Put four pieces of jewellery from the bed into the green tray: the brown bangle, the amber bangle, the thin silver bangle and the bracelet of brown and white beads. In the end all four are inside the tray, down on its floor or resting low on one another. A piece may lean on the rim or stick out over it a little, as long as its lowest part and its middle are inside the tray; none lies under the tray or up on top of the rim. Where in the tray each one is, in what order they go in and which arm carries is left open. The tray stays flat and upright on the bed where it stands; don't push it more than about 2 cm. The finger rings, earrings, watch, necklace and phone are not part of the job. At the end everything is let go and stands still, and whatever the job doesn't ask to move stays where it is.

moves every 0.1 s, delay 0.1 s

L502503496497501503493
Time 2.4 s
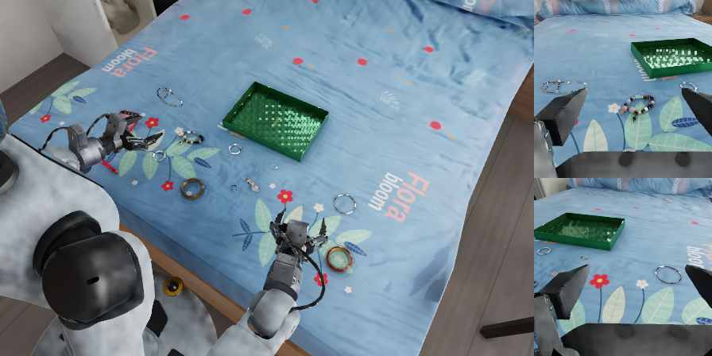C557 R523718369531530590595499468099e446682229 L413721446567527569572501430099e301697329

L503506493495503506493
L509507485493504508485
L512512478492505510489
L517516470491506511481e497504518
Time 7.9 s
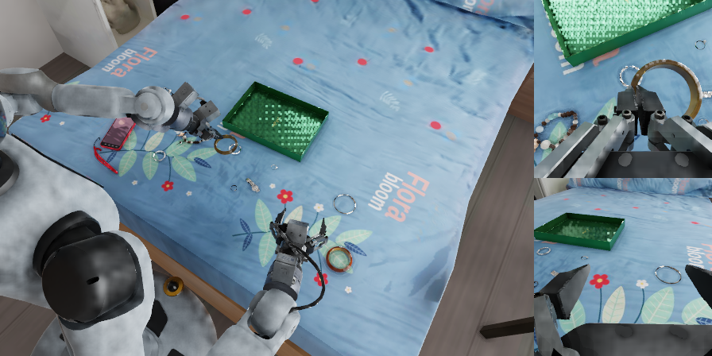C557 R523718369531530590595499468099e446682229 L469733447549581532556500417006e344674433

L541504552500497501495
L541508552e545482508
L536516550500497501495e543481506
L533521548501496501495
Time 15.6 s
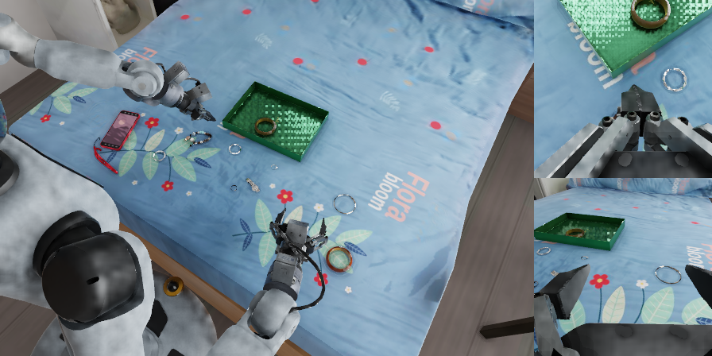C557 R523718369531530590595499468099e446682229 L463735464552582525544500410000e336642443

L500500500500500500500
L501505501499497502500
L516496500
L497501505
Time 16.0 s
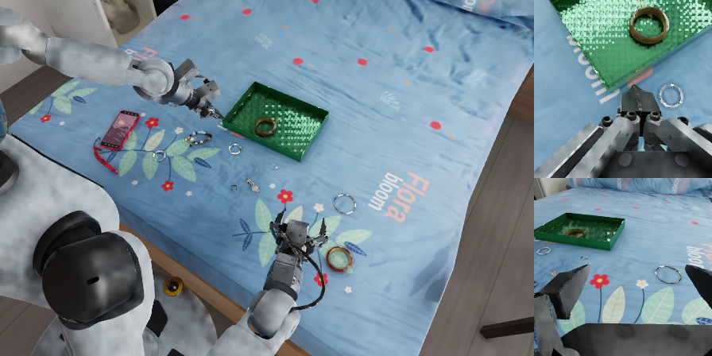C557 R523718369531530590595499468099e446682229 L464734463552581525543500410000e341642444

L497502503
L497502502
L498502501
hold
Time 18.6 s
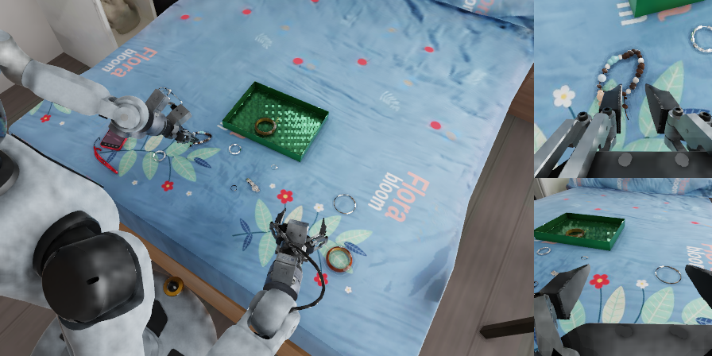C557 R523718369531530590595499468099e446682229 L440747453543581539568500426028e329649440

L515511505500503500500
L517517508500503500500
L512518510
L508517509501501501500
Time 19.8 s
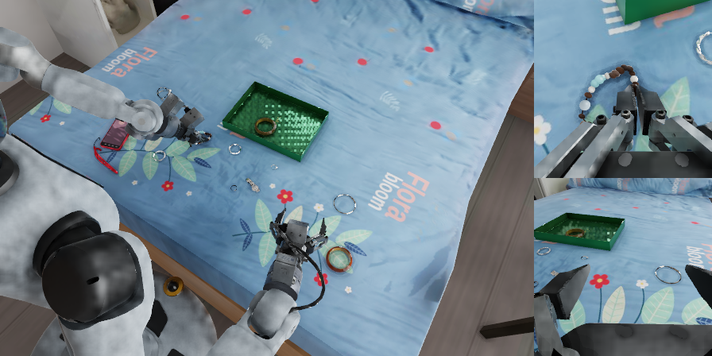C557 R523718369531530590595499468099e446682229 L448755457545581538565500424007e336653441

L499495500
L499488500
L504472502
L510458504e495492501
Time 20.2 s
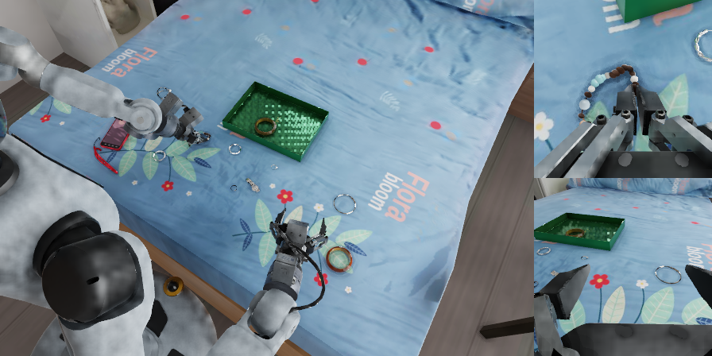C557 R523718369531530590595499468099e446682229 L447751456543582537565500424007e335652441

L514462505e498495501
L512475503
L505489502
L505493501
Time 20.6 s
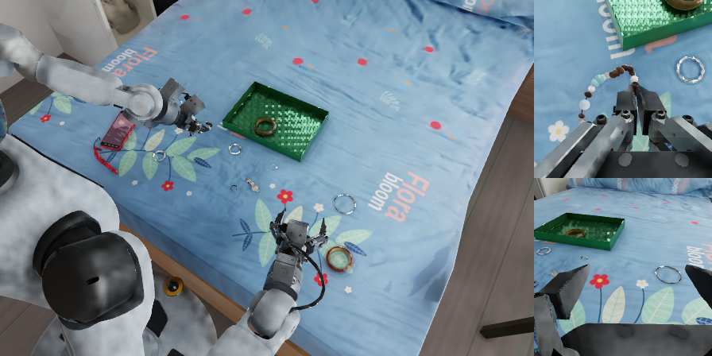C557 R523718369531530590595499468099e446682229 L451741458544581538565500424007e335649442

L502496500
L502497500
L502497500
L502497500
L502497500
L502498500
hold
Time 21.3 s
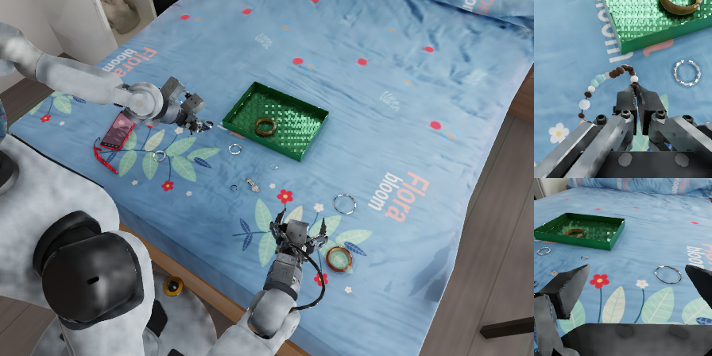C557 R523718369531530590595499468099e446682229 L451741458545581538564500424007e335649442

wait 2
L506496503
L510493506500499500494
L524488517
L534486525500498501494
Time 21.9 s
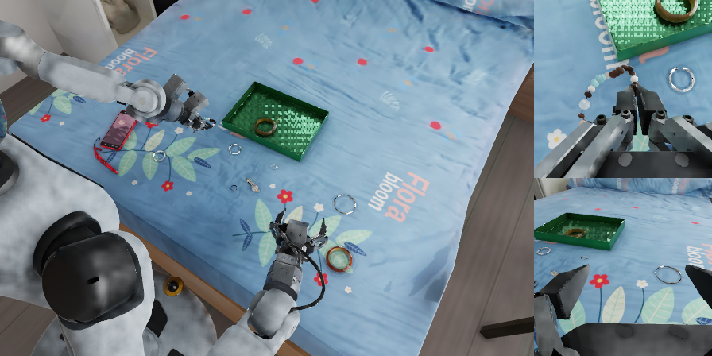C557 R523718369531530590595499468099e446682229 L456738459544582537564500423007e341648442

L547485535
L552487541
L553495544501497500494
L553499545501496500494
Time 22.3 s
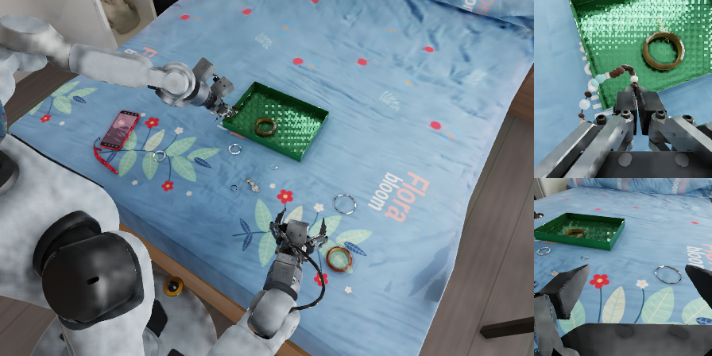C557 R523718369531530590595499468099e446682229 L478733471544581537565500424007e359648443

L548511541500496500494
L542518541500496500494
L525531532500496501494
L513539523501496501494
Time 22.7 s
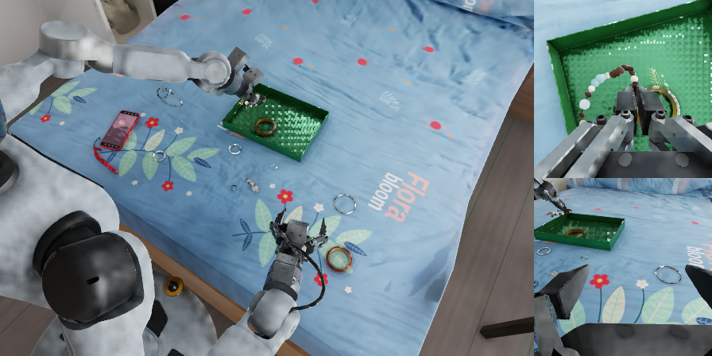C557 R523718369531530590595499468099e446682229 L498738483545581538566499425007e379651438

L502538515501497501494
L499532508
L497521506
L497515503
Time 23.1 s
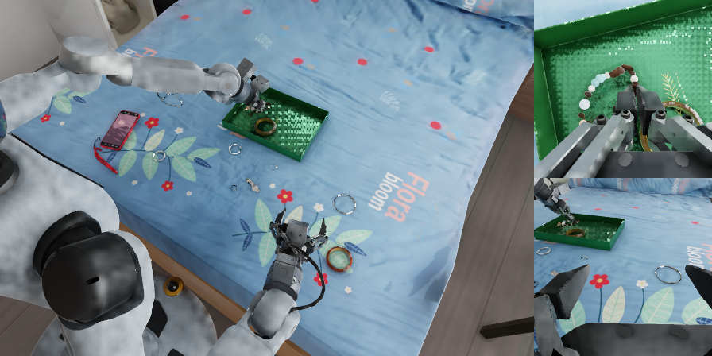C557 R523718369531530590595499468099e446682229 L499750486543581539567500426007e387656434

L498508502500499500518
L498505501500500500518
L498504500500500500515
L498503501500500501505
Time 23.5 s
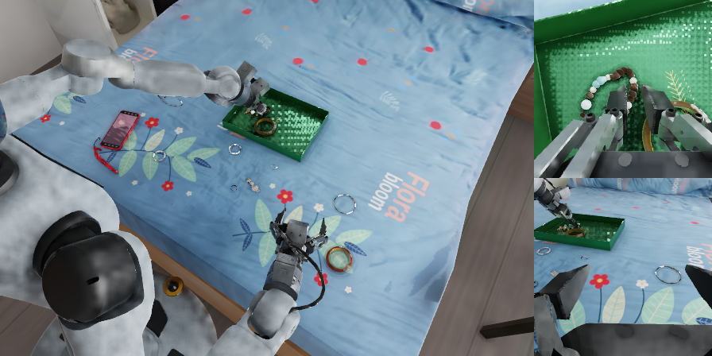C557 R523718369531530590595499468099e446682229 L499752486543581540567500426023e387657433

L498503501
L498503501
L499502500
L499502500
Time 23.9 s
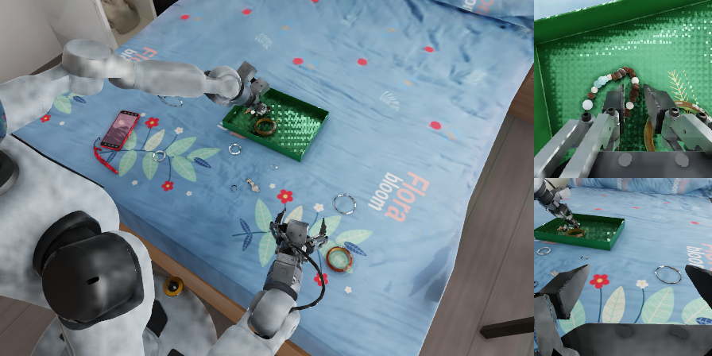C557 R523718369531530590595499468099e446682229 L499752487543581540567500426024e388657433

hold
hold
hold
R501503498496502502492 L499493499
R503506495493504504492 L498487498
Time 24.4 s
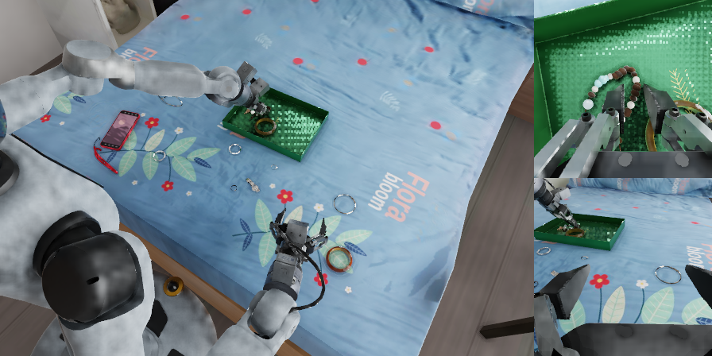C557 R524720368532533589594499467097e447682229 L498753486542582539567501426024e386656434

R505509491490504505485 L494468499500499499500
R508515486488505505489 L490453499
R511519482487506506481 L477446498501498498500
R512523480486507507486 L466447494501497498500
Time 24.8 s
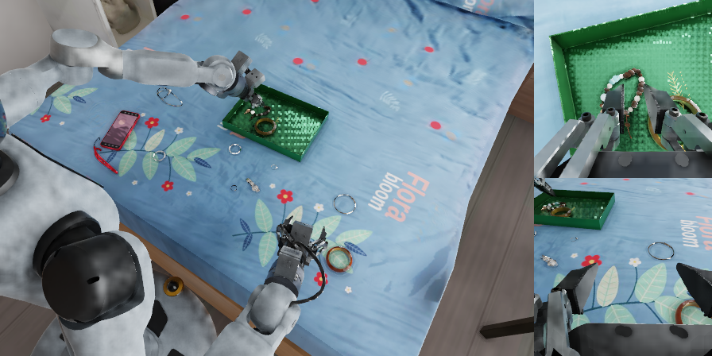C557 R526727362534550579591502460079e450681228 L492737487541581541570501429024e376651439

R514523479486507507480 L453458492502496498500
R513522480486507507486e525491499 L448466490502495497500
R514522480486507507481e531489499 L441479489502495498500
R512525480485506507487 L440483490502495498500
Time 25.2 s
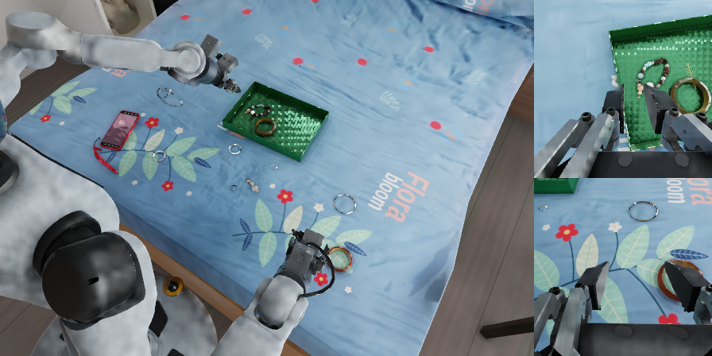C557 R532736353535569563586502450057e458677228 L468725487539579548577501436024e353645443

R510523482486506506483 L441489489502495498500
R509518485488505505489e557458498 L441492490502495497500
R504514489490503504489e546463500 L450498490501496498500
R503511491492502503494 L457503491501496499500
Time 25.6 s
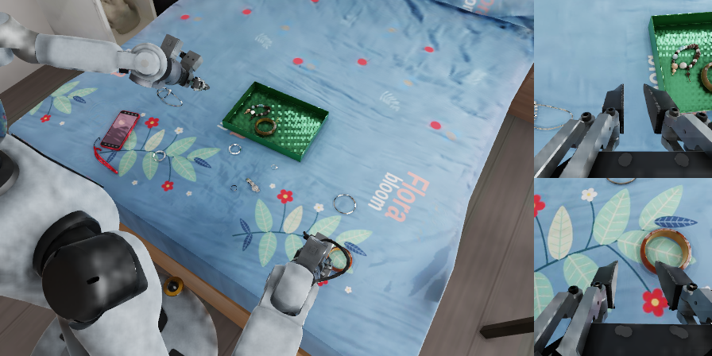C557 R536743347534581548582500442039e474667227 L444722486537577553582501442024e332643442

R500506496496500502500 L474501493
R501502499e516481500 L482502495
Re513483500 L493500498
R500502498 L497500499e496505498
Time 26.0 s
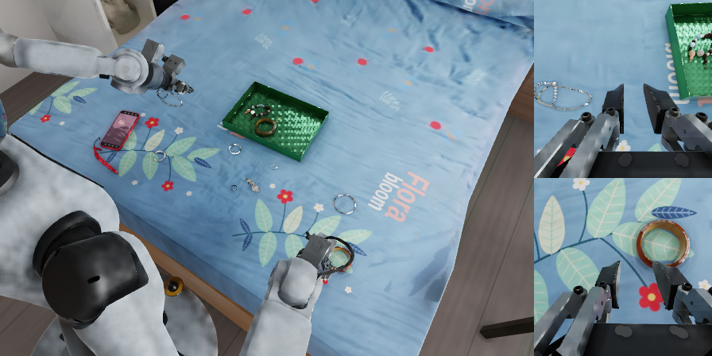C557 R536744347532583545582500443036e481661228 L436723484536576554583501444024e323643440

R500502498 Le498505499
hold
hold
hold
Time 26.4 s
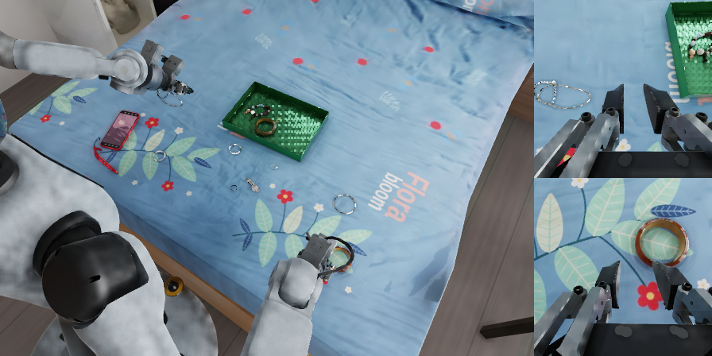C557 R536745346532583545582499442036e483660229 L436722484536576554583500444024e323644439

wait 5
R503502504
R506504507
R512511513e529487515
R515517517e538483521
R514519512
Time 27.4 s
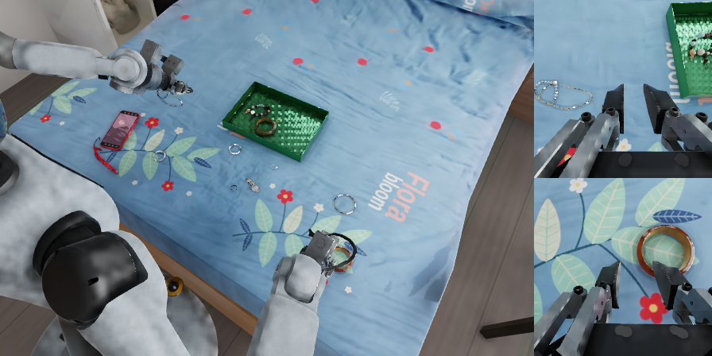C557 R540748351532583546582500442036e490658232 L436722484536576554583500444024e322644439

R509519509
R506513507e517492513
R504508505e518486511
R502504501500500499463
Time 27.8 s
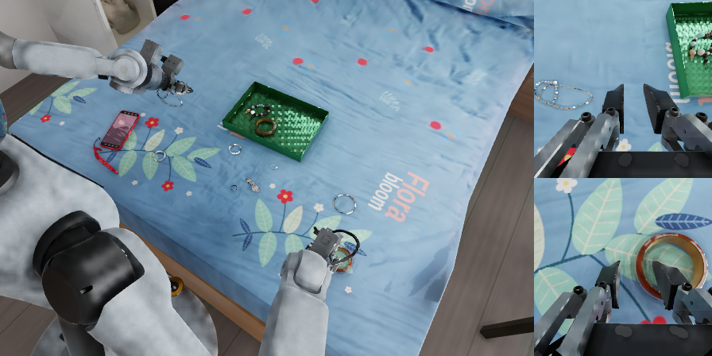C557 R543754354532583545582500442036e497656238 L436722484536576554583500444024e322644439

R499502500500500500463
R500500500500500500475
R500500500500500500493
R500500500500500500493
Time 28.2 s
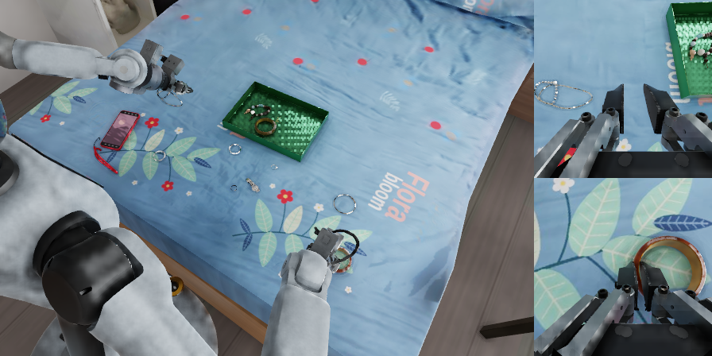C557 R543754354533583545582500442008e499654239 L436722484536576554583500444024e322644439

R500500500500500500493
R500493500
R500486501
R498471506e515468504
R497460510e517461506
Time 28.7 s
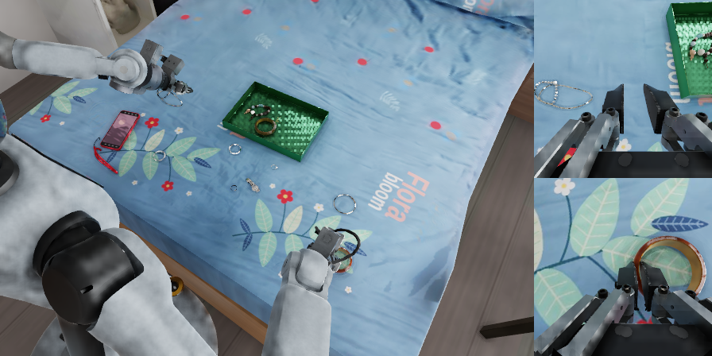C557 R542750354532584544581500441008e500650239 L436722484536576554583500444024e322644439

R497465513
R496477512
R497489506e505491504
R499494504e505491503
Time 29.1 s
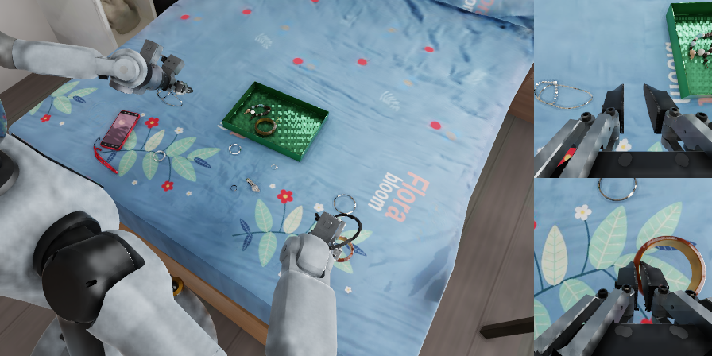C557 R541740357532583545581500442008e504642240 L436722484536576554583500444024e322644439

R500498501
hold
R499498502
R499498502
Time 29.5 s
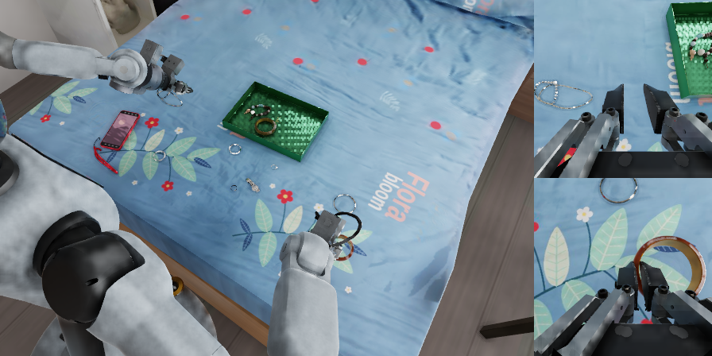C557 R541740357532583545581499442008e505640241 L436722484536576554583500444024e322644439

hold
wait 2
R499498506
R497496512500499500493
R492493527
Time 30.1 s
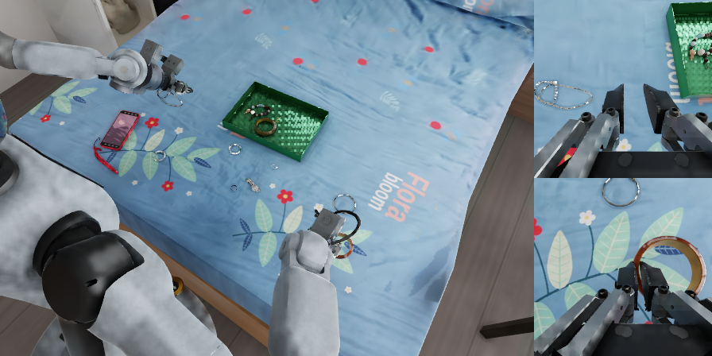C557 R541738360532583546582500442008e506644243 L436722484536576554583500444024e322644439

R488492538499497500493e495561512
R479491558501497501493e493584526
R480488567502497500493
R481490565501497500493
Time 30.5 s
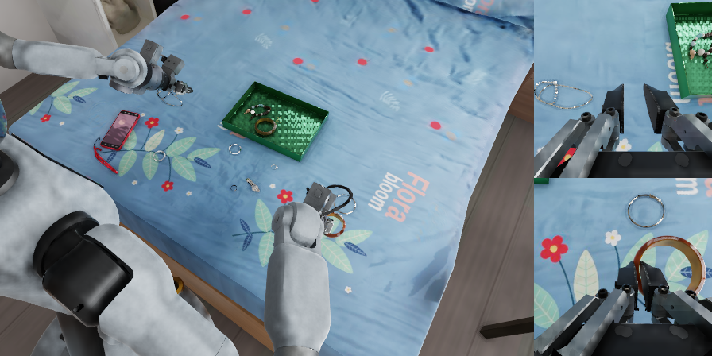C557 R535735379531583546583499445008e508659254 L436722484536576554583500444024e322644439

R482493563500497500493e524512559
R483496561500497500493
R483498561500497500493
R482501561499497500493e512505563
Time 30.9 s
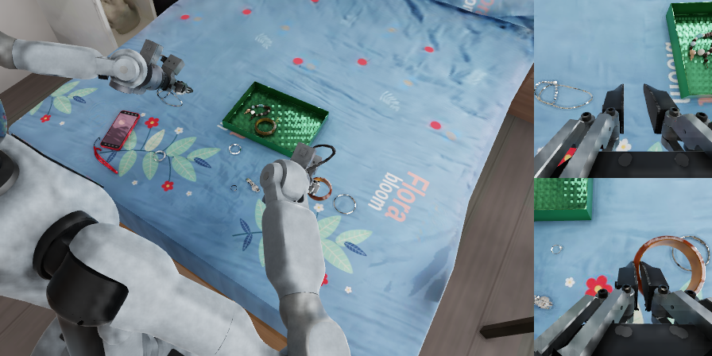C557 R528732405529583548585500448008e514668277 L436722484536576554583500444024e322644439

R484500561499497500493e509501564
R485502560499497500493
R486505559
R485509559499498499493
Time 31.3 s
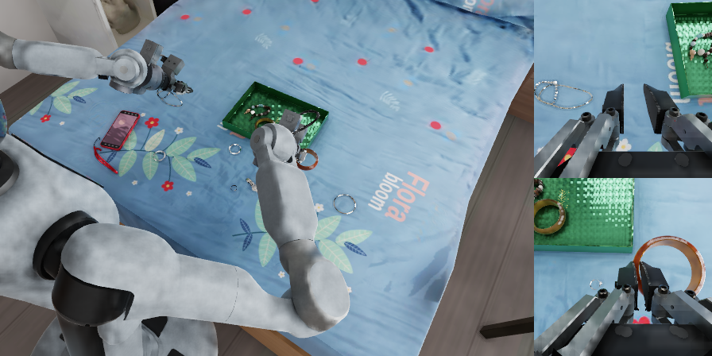C557 R520732430527583549587501451008e515671302 L436722484536576554583500444024e322644439

R486511559e491496561
R487517554499499500493e489493556
R490521549
R495529535
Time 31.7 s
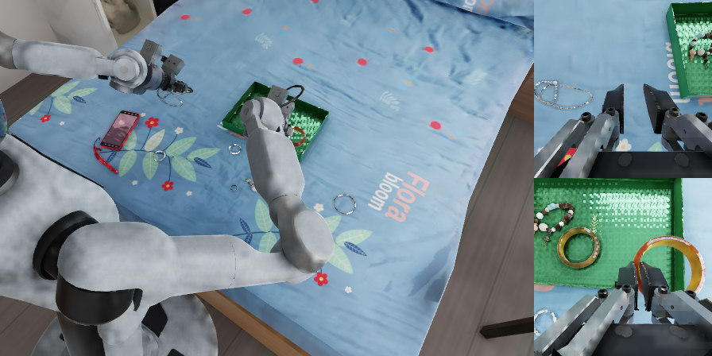C557 R514737453526583550589501454008e511671324 L436722484536576554583500444024e322644439

R497534525
R502533512e495492519
R502529505e500489513
R505519500
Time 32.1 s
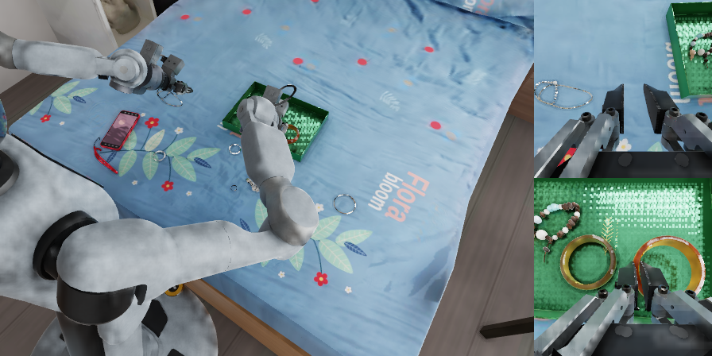C557 R512748461526583550588501453008e507671333 L436722484536576554583500444024e322644439

R503514499
R502507499499499499515
R501505499499499500515e505488504
R500503499500500500512e505488504
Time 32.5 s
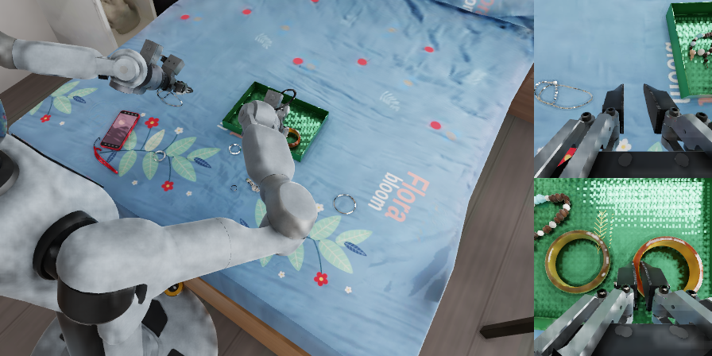C557 R511752461525583549589501454018e507669335 L436722484536576554583500444024e322644439

R504501498
R503502497
R500502498
hold
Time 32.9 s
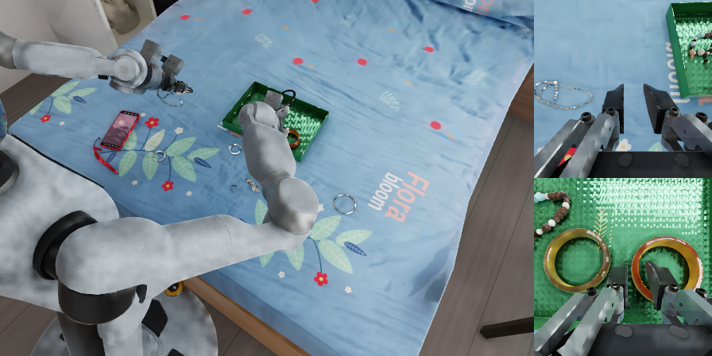C557 R513752461526583549589500454021e508667336 L436722484536576554583500444024e322644439

hold
R500494499
R500487498
R503471492
R505458486e520475485
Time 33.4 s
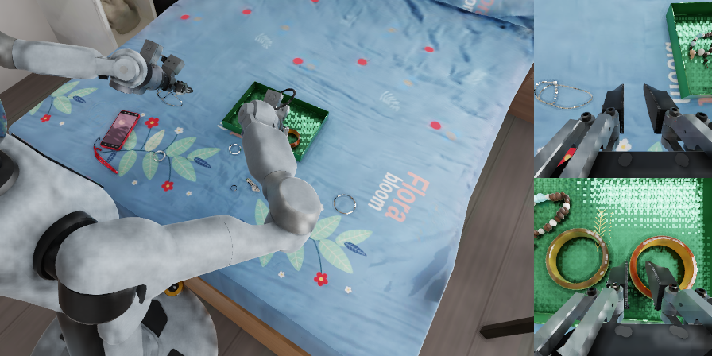C557 R513747458526584548588499453021e511664332 L436722484536576554583500444024e322644439

R514459470501501500500e527471469
R520466456
R524485443499502500500
R524493442500502500500
